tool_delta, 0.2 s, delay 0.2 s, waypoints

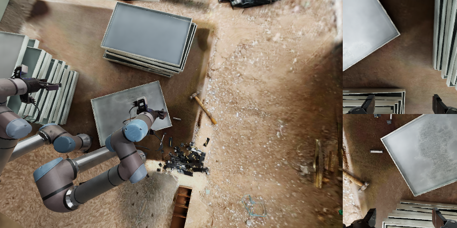R -93 796 139, 13 89 44, -98 4 21, 88. L -693 800 296, 13 89 43, -96 0 29, 88. Camera 1211, 0 99 13, 100 0 0

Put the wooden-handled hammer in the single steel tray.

R465361590497519469500
